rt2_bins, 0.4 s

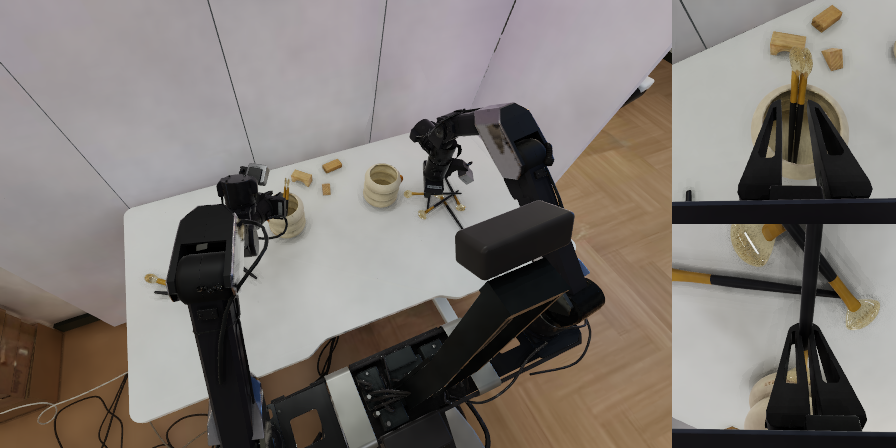R 425 -283 46, 0 0 -100, -88 47 0, 7. L 495 144 154, 71 -51 -49, -56 -83 5, 21. Camera -44 193 802, 51 -21 -83, -37 -93 0

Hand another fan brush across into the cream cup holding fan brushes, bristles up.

0 127 128 128 128 129 128 255 127 129 128 128 128 128 197
